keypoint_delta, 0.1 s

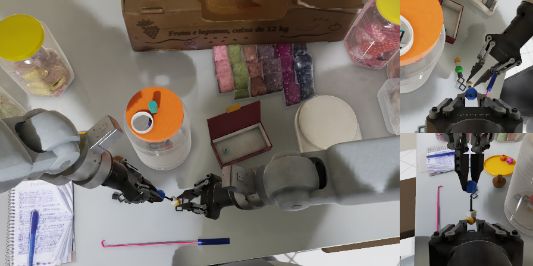R -45 899 146, -70 71 0, 9 8 99, 17. L -89 845 152, 51 85 -12, 47 -39 -79, 22. Camera 980, 0 95 33, 100 0 0

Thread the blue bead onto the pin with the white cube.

R500500500501501514499499485 L504505501494504509504496493
